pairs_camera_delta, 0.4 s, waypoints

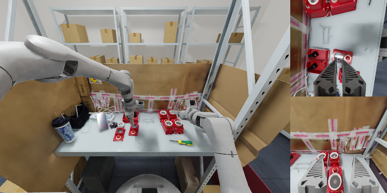R 274 115 769, 0 2 100, 100 0 0, 119. L -98 202 759, 2 78 62, 9 62 -78, 20. Base. Camera 618, 0 -88 -48

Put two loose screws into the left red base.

R: position x=+0 y=+0 z=+0 rotation rx=+0.1 ry=+0.0 rz=-0.1 | L: position x=-58 y=-46 z=+97 rotation rx=+9.5 ry=-2.0 rz=+1.3 grip=-3 | base forward=+0 left=+0 turn_left=+0.0
